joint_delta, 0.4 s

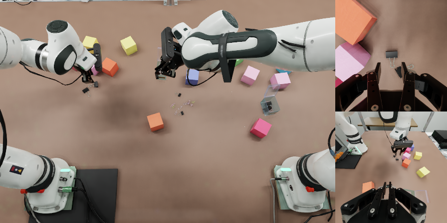R joints 23 16 31 -118 47 157 -82, 382 61 238, -3 64 -77, 100 6 0, 13. L joints -16 8 -1 -145 2 153 62, 444 394 77, 0 1 -100, -99 -15 0, 41. Camera -95 17 1036, 35 1 -94, 0 -100 -1

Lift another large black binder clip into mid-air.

R502437459437441444638487 L496543501503506540470499
